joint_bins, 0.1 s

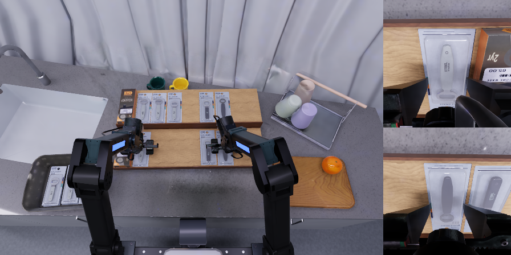R joints 16 124 73 -22 4 15, 412 -133 64, 26 1 -97, -4 100 0, 58. L joints -3 120 65 -18 0 -4, 402 231 64, 26 0 -97, -1 100 0, 56. Camera -5 -6 1035, 47 2 -88, 1 -100 -1

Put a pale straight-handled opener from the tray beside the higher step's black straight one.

128 125 129 124 128 128 172 128 125 129 123 128 128 170
